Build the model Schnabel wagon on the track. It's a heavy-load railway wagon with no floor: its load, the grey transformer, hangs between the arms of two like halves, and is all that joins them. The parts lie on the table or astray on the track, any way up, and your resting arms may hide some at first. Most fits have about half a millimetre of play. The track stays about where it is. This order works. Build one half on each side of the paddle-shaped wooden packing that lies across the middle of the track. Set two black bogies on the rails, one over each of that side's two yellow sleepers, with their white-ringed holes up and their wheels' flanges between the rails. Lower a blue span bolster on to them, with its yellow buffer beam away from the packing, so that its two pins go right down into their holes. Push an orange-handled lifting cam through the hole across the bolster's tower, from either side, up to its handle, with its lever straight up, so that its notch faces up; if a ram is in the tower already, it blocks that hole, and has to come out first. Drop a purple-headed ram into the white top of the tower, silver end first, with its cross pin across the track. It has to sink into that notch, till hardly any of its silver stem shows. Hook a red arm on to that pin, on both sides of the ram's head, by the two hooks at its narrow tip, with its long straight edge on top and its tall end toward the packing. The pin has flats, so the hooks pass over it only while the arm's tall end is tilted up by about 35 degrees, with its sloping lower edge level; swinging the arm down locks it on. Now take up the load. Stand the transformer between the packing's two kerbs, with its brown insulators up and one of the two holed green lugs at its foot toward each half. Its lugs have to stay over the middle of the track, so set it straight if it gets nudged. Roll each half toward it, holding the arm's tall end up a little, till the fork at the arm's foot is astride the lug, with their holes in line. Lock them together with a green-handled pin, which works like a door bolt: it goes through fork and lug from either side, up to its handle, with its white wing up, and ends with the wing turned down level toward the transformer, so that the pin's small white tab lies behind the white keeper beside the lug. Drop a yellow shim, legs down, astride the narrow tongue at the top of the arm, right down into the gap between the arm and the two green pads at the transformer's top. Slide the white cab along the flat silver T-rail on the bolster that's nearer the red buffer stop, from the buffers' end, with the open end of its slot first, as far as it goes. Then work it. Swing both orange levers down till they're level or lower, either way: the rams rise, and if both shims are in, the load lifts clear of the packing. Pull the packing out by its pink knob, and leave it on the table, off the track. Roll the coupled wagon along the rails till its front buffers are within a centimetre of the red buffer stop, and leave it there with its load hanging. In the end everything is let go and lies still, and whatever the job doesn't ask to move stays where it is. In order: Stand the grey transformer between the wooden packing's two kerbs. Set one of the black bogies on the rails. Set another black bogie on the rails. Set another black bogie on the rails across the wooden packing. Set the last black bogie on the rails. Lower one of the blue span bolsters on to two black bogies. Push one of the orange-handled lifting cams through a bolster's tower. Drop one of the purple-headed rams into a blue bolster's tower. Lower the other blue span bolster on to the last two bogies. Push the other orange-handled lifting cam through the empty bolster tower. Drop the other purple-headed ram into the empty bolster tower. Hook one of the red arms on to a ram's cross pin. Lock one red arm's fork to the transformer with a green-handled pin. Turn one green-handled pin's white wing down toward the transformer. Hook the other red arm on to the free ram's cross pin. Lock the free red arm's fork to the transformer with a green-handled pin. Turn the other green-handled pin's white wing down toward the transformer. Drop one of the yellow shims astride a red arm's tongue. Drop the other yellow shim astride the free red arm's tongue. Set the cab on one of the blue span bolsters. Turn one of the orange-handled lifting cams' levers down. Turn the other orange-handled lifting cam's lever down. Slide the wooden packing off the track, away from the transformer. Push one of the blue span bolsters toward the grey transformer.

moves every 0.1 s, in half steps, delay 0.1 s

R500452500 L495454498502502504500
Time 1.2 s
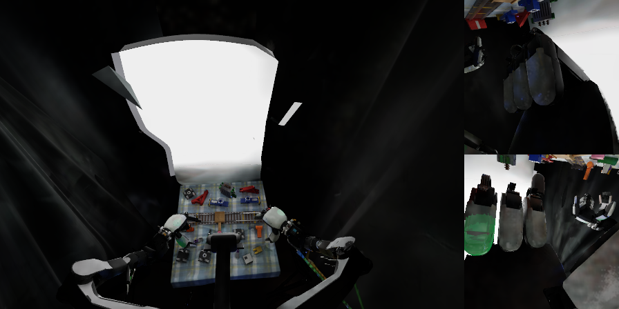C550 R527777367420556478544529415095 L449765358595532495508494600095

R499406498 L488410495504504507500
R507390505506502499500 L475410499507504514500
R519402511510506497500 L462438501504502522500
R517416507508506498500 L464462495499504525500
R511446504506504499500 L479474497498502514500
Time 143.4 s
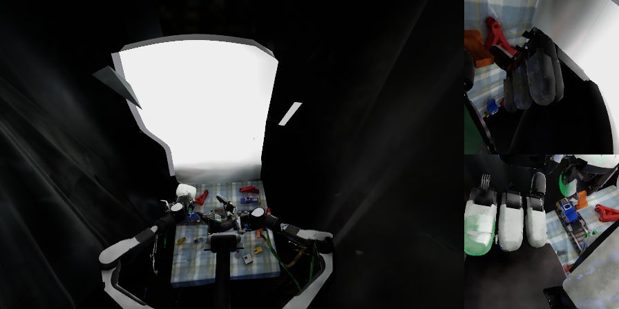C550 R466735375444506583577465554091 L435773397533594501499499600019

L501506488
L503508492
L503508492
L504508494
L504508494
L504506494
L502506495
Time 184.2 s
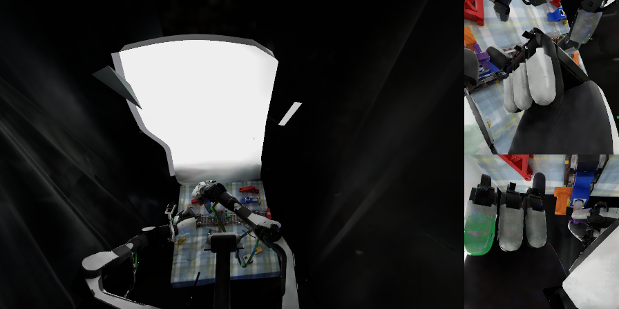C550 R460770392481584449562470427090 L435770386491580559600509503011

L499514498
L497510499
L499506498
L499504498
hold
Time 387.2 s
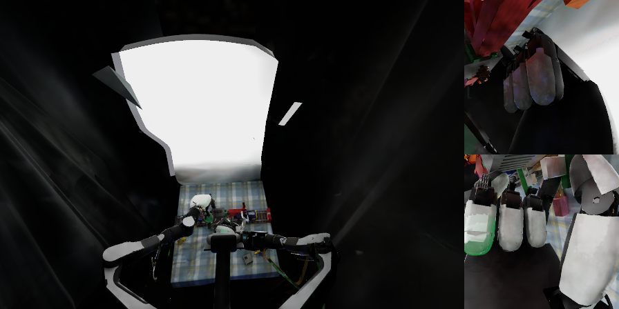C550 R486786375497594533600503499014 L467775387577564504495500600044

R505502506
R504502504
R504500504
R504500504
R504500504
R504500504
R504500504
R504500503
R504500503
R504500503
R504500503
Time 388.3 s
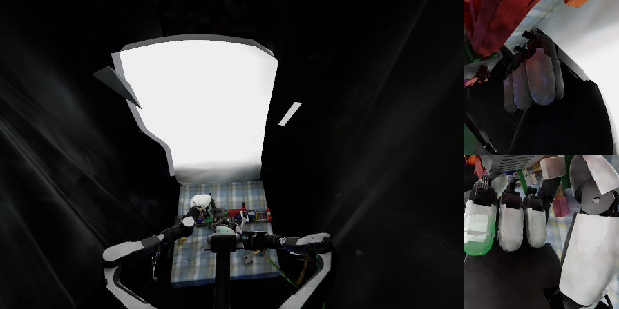C550 R486786375497594533600503499014 L467775387576564504495500600044

R504500503
R504500503
R504500503
R504500503
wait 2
R505500502499500507490
R508500503498500514490
R505500502498500519490
R503500501499500521490
R503500501499500521490
R503502501497502521490
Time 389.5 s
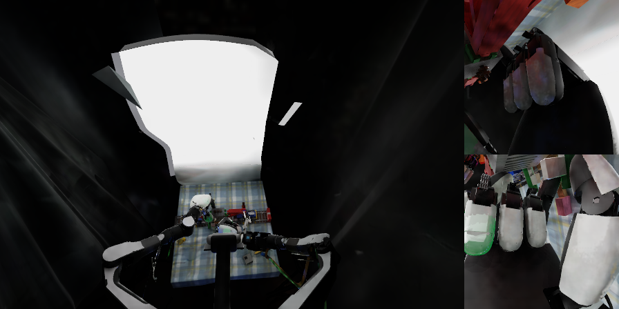C550 R486786375484593532599517500014 L467775387577564504495500600044

R505500502499502507490
R506498504500502491490
R503500501500502482490
R497500499499502480490
R499500498499502480490
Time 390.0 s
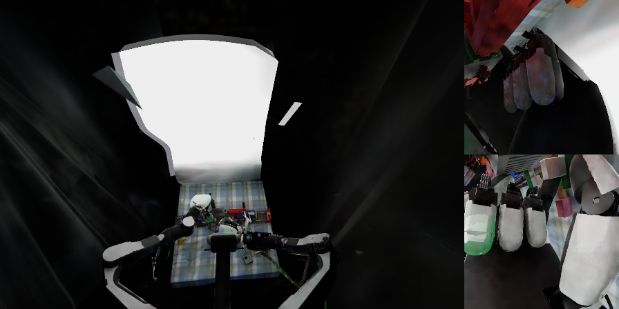C550 R486786376489594533599512500014 L467775387577564504495500600044

R502496499499502480490
R502496499498500487490
hold
hold
hold
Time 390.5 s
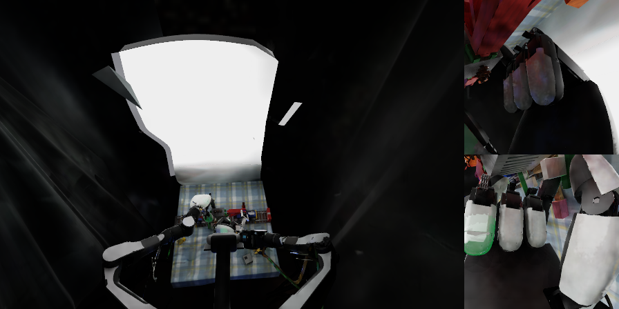C550 R486786376498595532600503500014 L467775387577564504495500600044

hold
hold
hold
hold
hold
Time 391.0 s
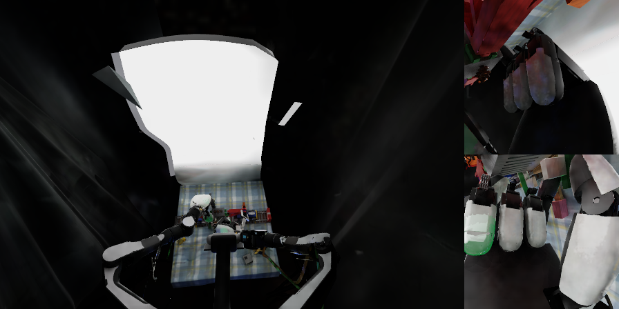C550 R486786376498595532600503499014 L467775387577564504495500600044

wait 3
R498502501
R497502504
R496502506
R496500506
R498500505
R498502505
R500502504
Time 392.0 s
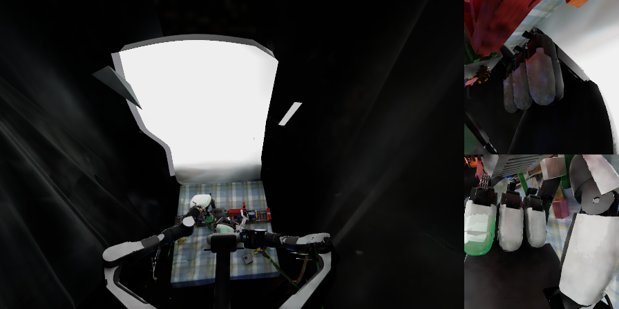C550 R486786376498595532600503500014 L467775387577564504495500600044

R500500504
R499500503
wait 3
R498500501500500500518
R498500501500500500518
R500500500500500500514
R491502487497498504509
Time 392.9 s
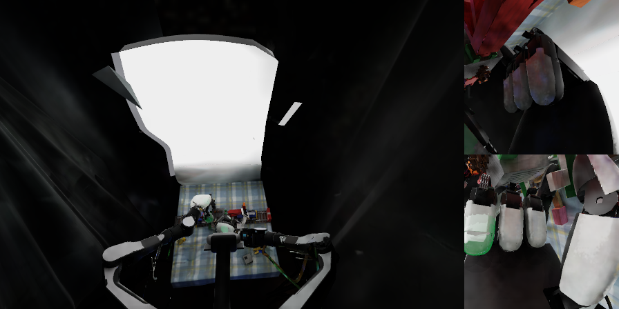C550 R487786379499594534600501498020 L467775387577564503496500600044

R492502488499498503507
R492502488499496503506
R490502489499496503505
R491500491499498503505
R492502493498498501505
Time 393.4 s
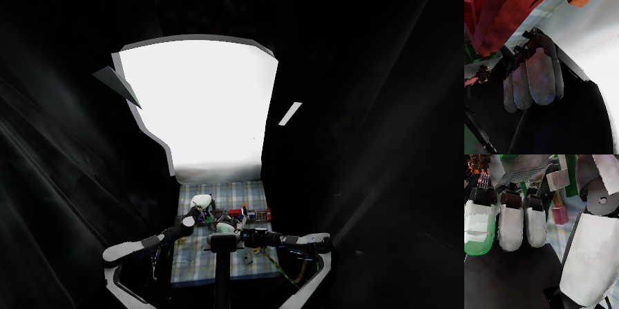C550 R487785379499594534600502498022 L467775387577564503496500600044

R492502493498498501505
R494500496
R496500497
hold
L499500503500500500520
